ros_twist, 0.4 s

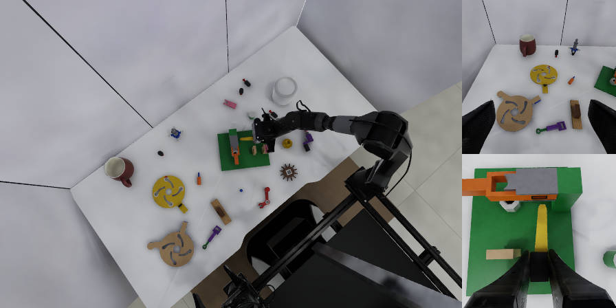R 375 -96 68, 29 44 -85, 84 -54 1, 18. L 111 309 282, 88 3 -47, 4 -100 1, 100. Camera 240 140 1022, 15 -12 -98, -63 -78 0

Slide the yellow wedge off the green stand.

right_twist: {linear: {x: 0.024, y: -0.009, z: -0.043}, angular: {x: -0.03, y: 0.00, z: 0.36}}
right_gripper: {position: 0.013}
left_twist: {linear: {x: 0.000, y: 0.000, z: 0.000}, angular: {x: 0.00, y: 0.00, z: 0.00}}
left_gripper: {position: 0.100}
